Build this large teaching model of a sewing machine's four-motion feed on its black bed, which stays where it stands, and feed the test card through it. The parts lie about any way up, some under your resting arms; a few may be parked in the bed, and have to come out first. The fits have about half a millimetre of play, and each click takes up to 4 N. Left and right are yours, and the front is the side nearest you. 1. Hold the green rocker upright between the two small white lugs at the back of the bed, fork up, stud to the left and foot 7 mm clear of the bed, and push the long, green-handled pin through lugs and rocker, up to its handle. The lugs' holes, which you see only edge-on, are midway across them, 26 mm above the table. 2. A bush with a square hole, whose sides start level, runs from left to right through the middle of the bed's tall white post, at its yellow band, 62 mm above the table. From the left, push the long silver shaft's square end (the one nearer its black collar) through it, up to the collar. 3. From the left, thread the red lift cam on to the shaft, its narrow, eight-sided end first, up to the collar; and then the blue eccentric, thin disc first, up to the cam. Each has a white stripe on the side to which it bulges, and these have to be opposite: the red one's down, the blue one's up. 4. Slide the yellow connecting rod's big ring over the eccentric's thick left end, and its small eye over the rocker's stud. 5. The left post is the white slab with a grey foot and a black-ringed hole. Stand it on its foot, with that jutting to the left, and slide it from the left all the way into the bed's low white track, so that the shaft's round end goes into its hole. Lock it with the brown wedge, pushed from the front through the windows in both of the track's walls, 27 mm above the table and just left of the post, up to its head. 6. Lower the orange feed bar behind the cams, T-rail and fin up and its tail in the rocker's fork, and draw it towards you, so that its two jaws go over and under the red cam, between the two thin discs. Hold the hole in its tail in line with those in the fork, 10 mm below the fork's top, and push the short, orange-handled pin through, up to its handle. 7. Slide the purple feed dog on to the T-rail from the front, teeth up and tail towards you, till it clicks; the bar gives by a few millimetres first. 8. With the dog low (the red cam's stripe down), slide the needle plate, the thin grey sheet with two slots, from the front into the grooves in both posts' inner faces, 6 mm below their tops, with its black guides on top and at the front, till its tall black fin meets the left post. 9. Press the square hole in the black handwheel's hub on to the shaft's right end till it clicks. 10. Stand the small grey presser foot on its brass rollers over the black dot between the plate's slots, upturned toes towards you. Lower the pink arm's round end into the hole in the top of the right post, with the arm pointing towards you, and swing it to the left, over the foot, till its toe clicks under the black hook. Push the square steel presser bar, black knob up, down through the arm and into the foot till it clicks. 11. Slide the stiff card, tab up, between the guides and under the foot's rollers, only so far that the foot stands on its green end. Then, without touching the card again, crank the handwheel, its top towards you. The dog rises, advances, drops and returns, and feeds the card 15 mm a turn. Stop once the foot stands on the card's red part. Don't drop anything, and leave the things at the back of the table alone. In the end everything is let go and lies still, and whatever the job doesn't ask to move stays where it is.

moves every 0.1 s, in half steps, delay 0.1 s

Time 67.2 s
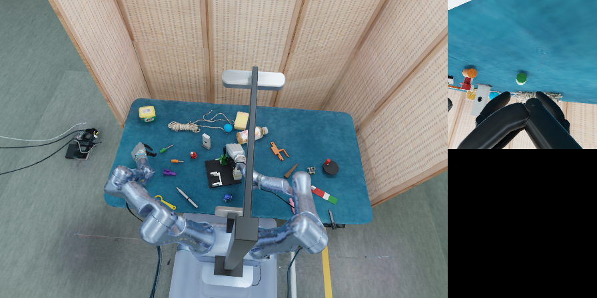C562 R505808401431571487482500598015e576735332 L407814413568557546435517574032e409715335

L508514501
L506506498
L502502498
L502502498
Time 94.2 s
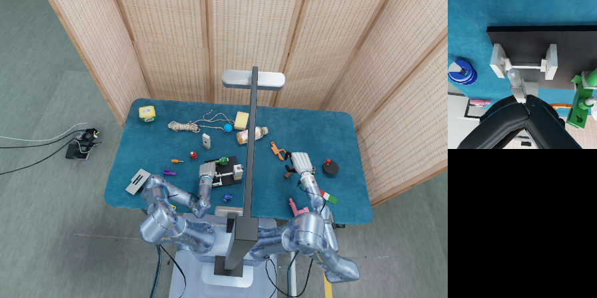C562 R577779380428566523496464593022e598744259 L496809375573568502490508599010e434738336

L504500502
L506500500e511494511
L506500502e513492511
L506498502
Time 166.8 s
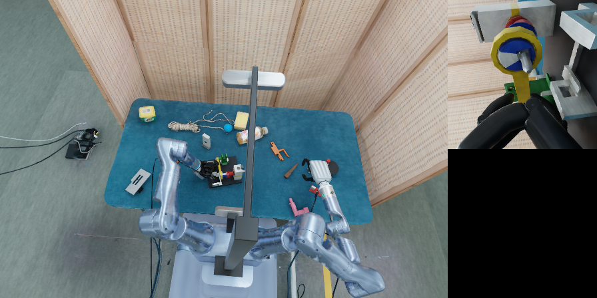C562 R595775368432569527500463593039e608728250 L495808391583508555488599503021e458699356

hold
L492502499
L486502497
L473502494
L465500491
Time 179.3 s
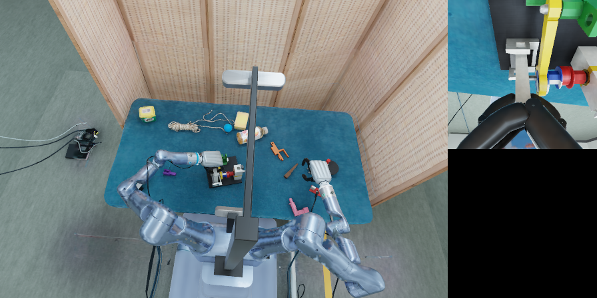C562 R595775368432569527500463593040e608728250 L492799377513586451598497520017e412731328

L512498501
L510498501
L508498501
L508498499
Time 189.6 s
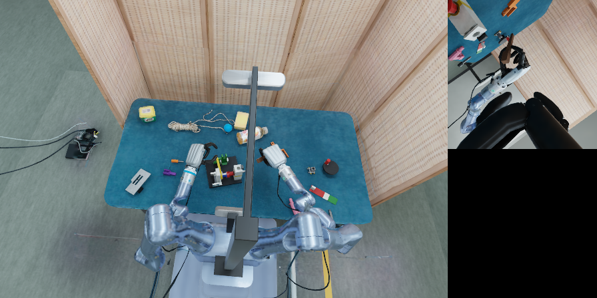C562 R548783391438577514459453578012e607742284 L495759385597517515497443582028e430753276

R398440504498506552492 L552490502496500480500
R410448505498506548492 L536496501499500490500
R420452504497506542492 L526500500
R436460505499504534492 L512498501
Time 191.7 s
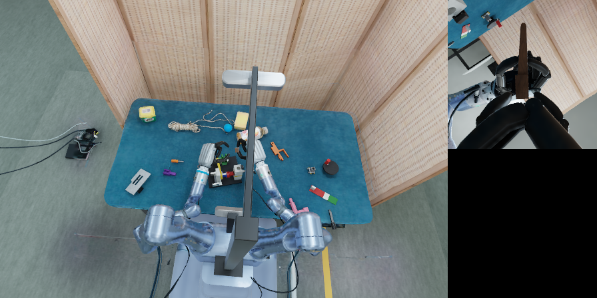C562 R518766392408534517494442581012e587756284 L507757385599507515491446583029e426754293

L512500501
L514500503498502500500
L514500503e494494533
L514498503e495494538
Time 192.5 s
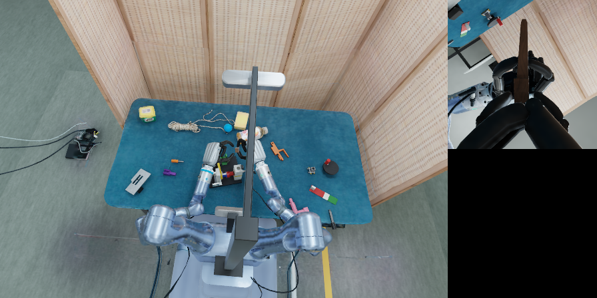C562 R518766392408534517494442581012e587755284 L512757386599507513493446584029e426753301

L510502503e499492536
L510502501
L510502503
L514502501
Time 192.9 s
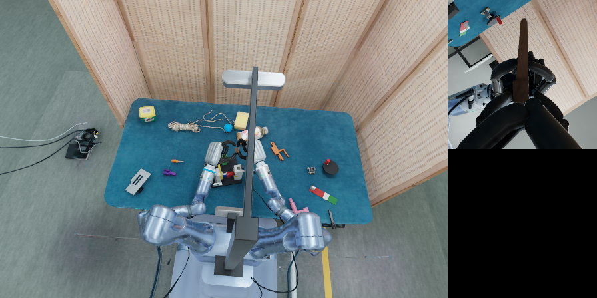C562 R518766392408534517494442581012e587755284 L515757386599506512493446584029e427752307

L512502503e504494530
L510500503e503490536
L504500502
L502502500
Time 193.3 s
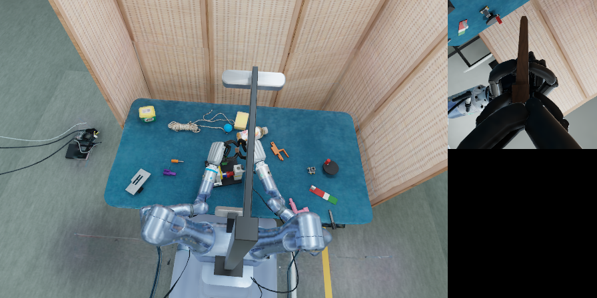C562 R518766392408534517494442581012e587755284 L517757387599506512493446584029e428752310

L500504500498500502469
L500502500498500500469e499494514
L498498502500500498485e499494514
L498498502500498500485
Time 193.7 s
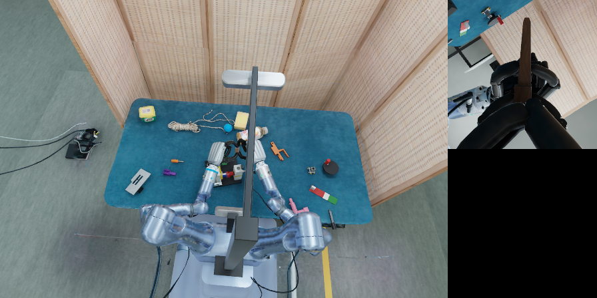C562 R518765392407534518494442581012e587755284 L518758386599507512493447585019e428752311

L498498502500498500485
hold
hold
L500500500
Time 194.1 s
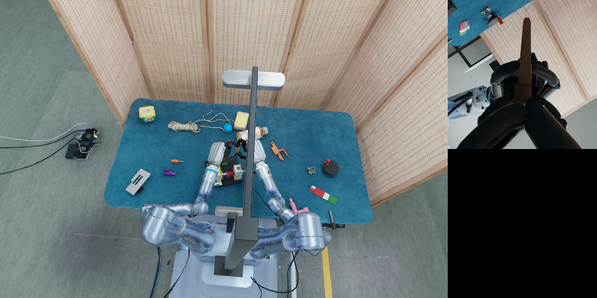C562 R518765392408534518494442581012e587755284 L518758386599507512493447585019e428752312

hold
hold
hold
hold
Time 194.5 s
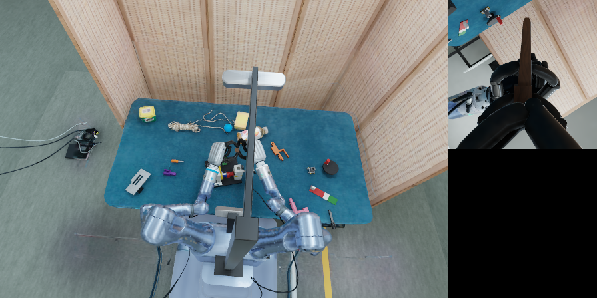C562 R518765392408534518494442581012e587755284 L518758386599506513493447585019e428752312

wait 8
R500500500500500500517
R500500500500500500517
R500500500500500500511
L504502498
L504502498
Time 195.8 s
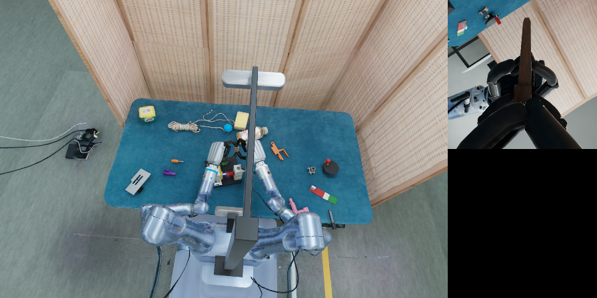C562 R518766392408534517494442581020e587755284 L517758387599506514492447584019e428752312

L504502498
hold
R506492498
R512488493
R521478486
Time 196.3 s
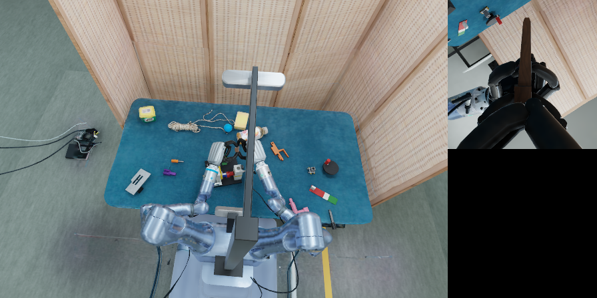C562 R519764392407534517494442581020e589755283 L517758387599506513492447584019e428752312

R529470480e535484483
R535466479e541480481
R532466476
R523476482
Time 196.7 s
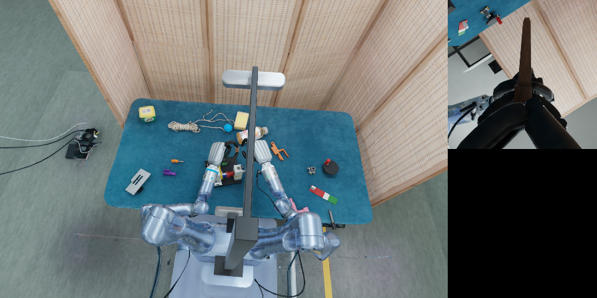C562 R524758388408534518494442581020e593753280 L518758387599506513492447584019e428752312

R515486491
R508494495e518488505
R504498498e517490509
R498498498
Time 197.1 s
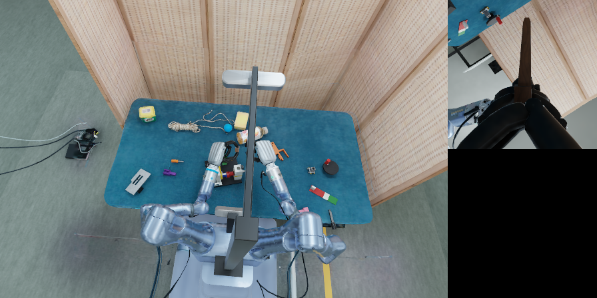C562 R527756386408534518494442581020e596751277 L518758387599506513492447584019e428752312

R496498498
R498496500
hold
hold
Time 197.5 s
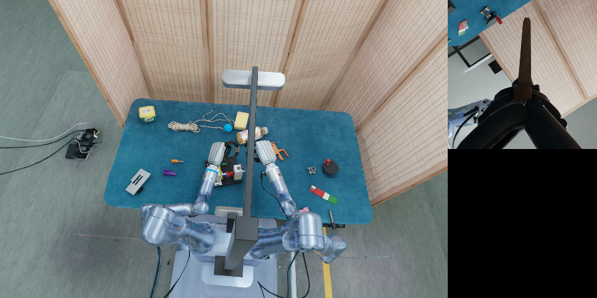C562 R527756386408534518494442581020e597750277 L518758387599506513492447584019e427751312

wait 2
L495496480507514510490
L489492461515526517490
L480486443526536526490
L479484429531544534490
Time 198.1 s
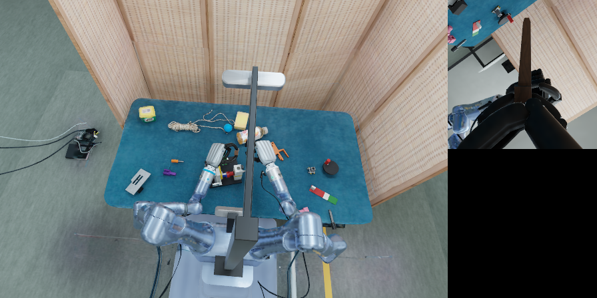C562 R527756386408534518494442581020e597750277 L516757381599514501507441581019e420746315

L474494424535546539490
L472504424537544541490
L472522424539538543490
L472532424543534543490e464440505
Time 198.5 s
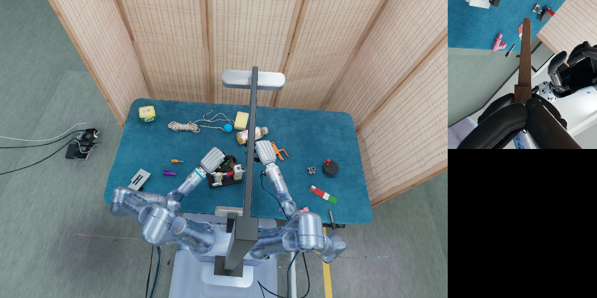C562 R527756386408534518494442581020e597750277 L511757366588543478547432556019e406729322

L470546424544532545490e469454492
L467556428545528545490
L469572432546520547490
L469586434544516547490
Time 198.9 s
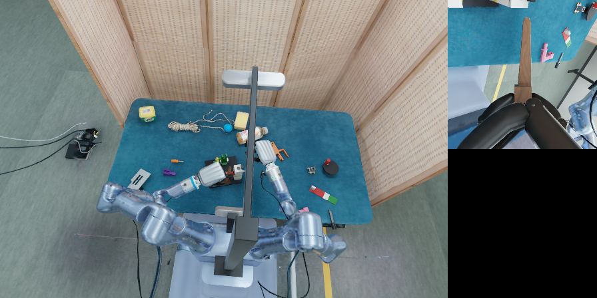C562 R527756386408534518494442581020e597750277 L505768351563575482577440522019e400720321

L471600440540510547490
L472608450538504549490e485532431
L481612461529496544490e495554408
L484612479527488540490
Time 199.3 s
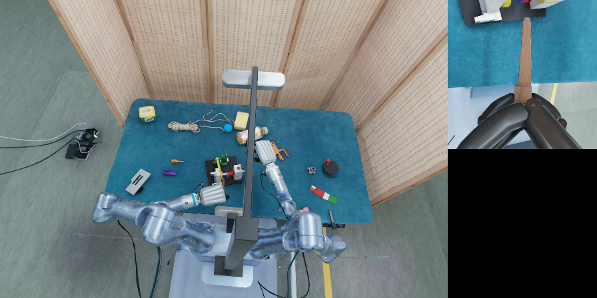C562 R527756386408534518494442581020e597750277 L499792340528596509596471503019e399725309

L489602493519484533490
L494592498512482527490
L496572504511484519490
L498560502507486516490
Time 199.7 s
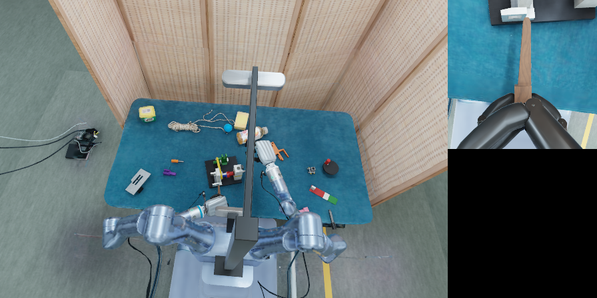C562 R527756386408534518494442581020e597750277 L497810339507597522599490510019e403736294

L498540506507490512490e532530451
L500526504505494508490e525520464
L498510504
hold
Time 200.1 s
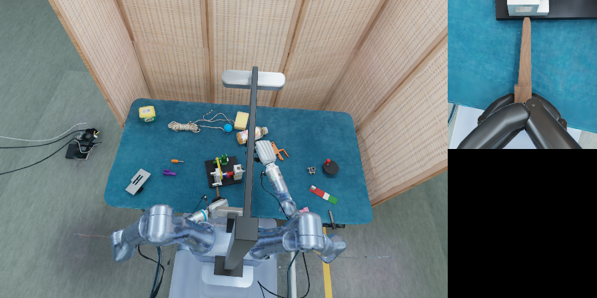C562 R527755386408534518494442581020e597750277 L496818340499597526599497516019e409742285

hold
hold
L499498508502500498490
L497498512502500496490
L497498510
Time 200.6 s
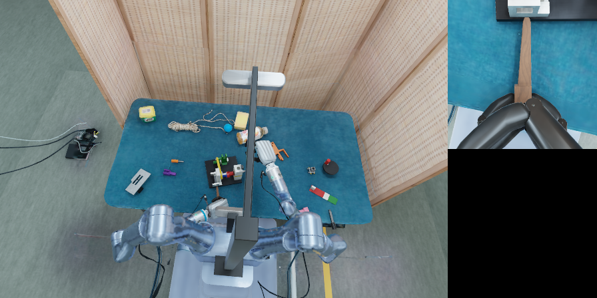C562 R527755386408534518494442581020e597750277 L496818340499596527599496516019e409742285

L498498506
L498500504
L498500506
L496500506
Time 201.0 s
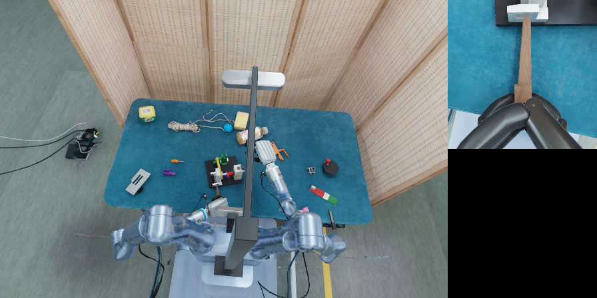C562 R527755386408534518494442581020e597750277 L496817342500596527599495516019e409742287

L496502506
L496502504
L496500506
L496500506
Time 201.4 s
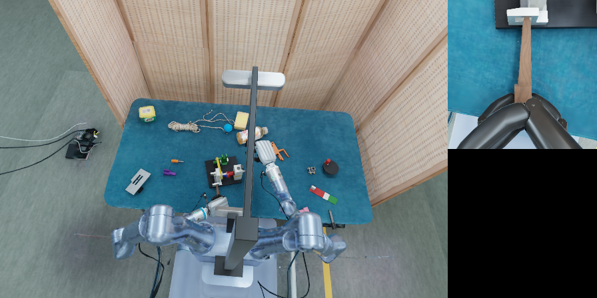C562 R527755386408534518494442581020e597750277 L496817342500596527599496516019e409742287

L495500512
L495500516
L494500521
L495498518
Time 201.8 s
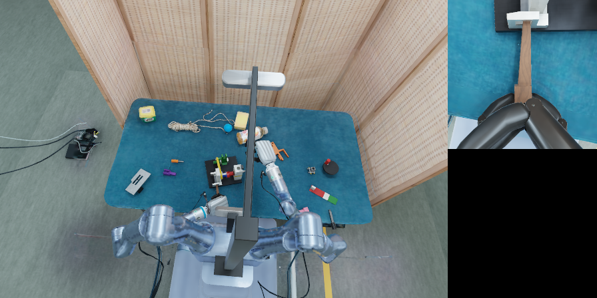C562 R527755386408534518494442581020e597750277 L496818344500596527599496516019e409742289

L495498516
L495498514
L495498516
L495498518
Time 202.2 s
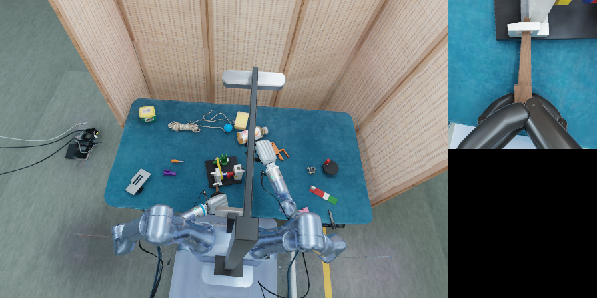C562 R527755386408534518494442581020e597750277 L495818347500596527599496516019e409742291

L495498516
L497498514
L497498516
L495498516
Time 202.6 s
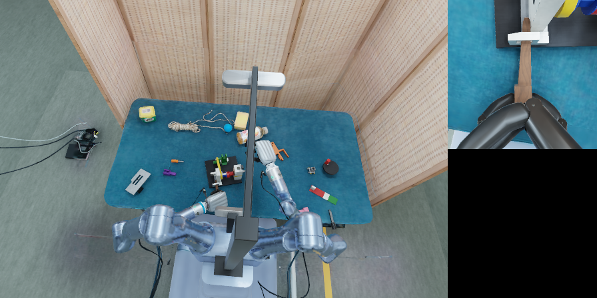C562 R527755386408534518494442581020e597750277 L495818350500596527599496516019e409742293

L495498516
L495498516
L497498516
L497498516
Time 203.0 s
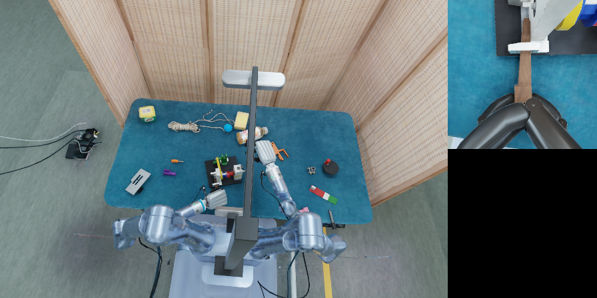C562 R527755386408534518494442581020e597750277 L494818352500596527599496516019e408742295

L495498516
L495498514
L497498514
L497498514
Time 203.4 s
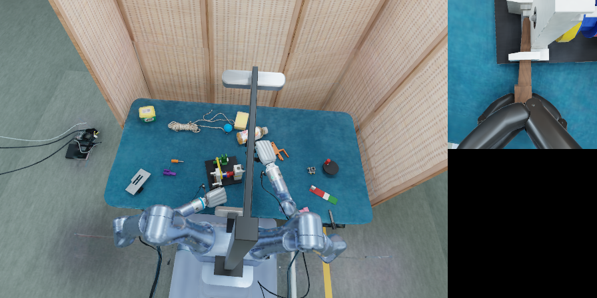C562 R527755386408534518494442581020e597750277 L494818355500596527599496516019e408742297

L497496512
L497496510
L497498510
L499498510
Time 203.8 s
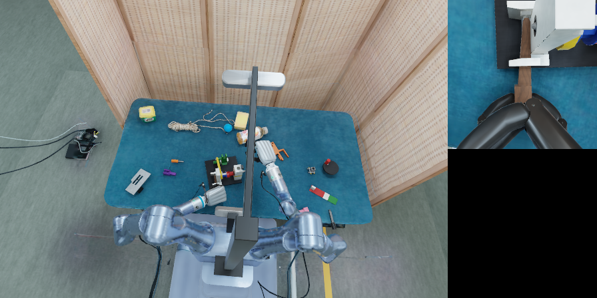C562 R527755386408534518494442581020e597750277 L493818356500596527599496516019e408742299

L499496508
L499496508
L499498508
L499498508
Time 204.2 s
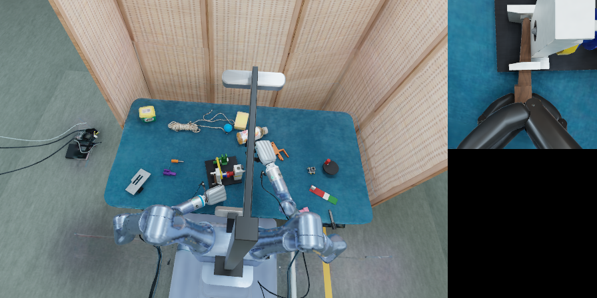C562 R527755386408534518494442581020e597750277 L493818357500596527599496516019e408742300

L497496512
L497496516
L495498516
L497496514
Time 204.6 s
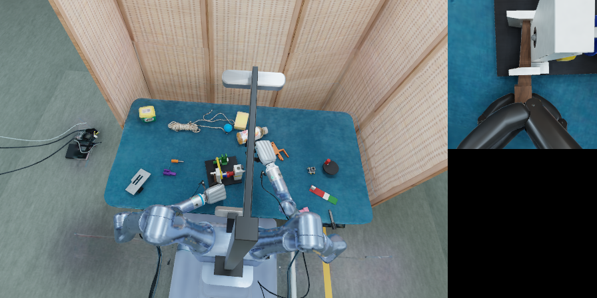C562 R527755386408534518494442581020e597750277 L493818359500596527599496516019e408741301

L499496510
L499496510
L499496510
L497496508e502502496
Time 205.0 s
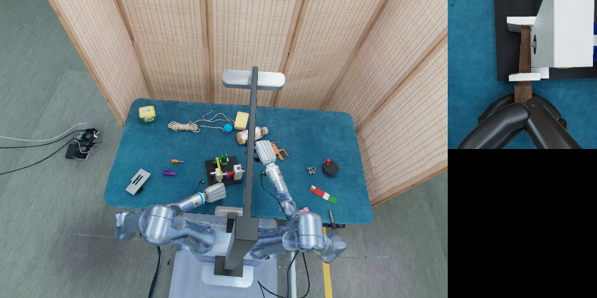C562 R527755386408534518494442581020e597750277 L493818360500596527599496516019e409741302

L499496508e502502494
L499496508
L498496506
L500496504
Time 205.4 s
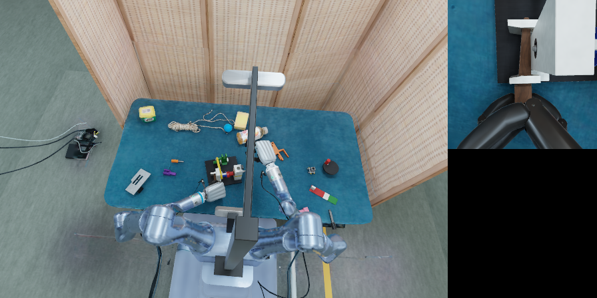C562 R527755386408534518494442581020e597750277 L493818361500596526599496516019e409742302

L500496504
L500496504
L500498504
L500498504
L500498502
L500498502
hold
L500498502502500498515
L500498502502500498515
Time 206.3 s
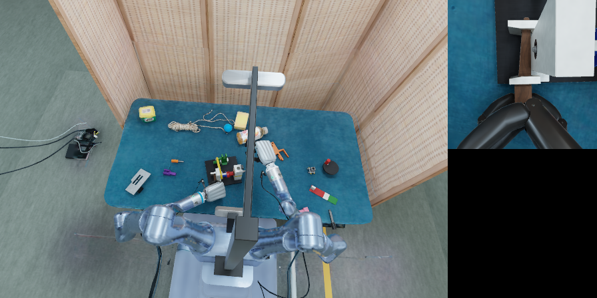C562 R527755386408534518494442581020e597750277 L492818361500596527599495516019e409742302

L500498500500500500511
L499508492
L498508494
L498506494
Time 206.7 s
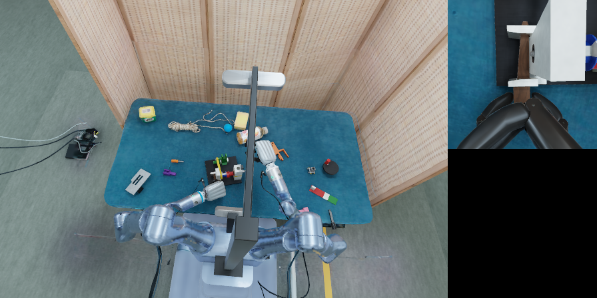C562 R527755386408534518494442581020e597750277 L493817362500596528599495516024e409741301

L500496494
L500488494
L500476494
L497468492
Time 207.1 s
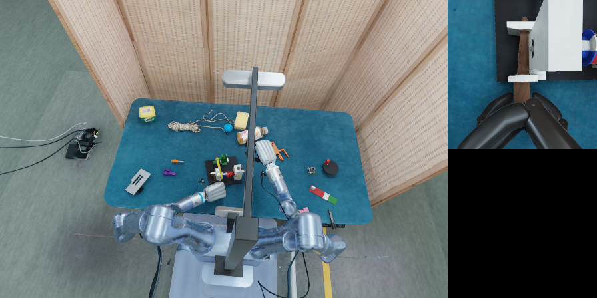C562 R527755386408534518494442581020e597750277 L493815361500596527599495516024e408741301

L497462490
L497462490
L498474494
L498484496
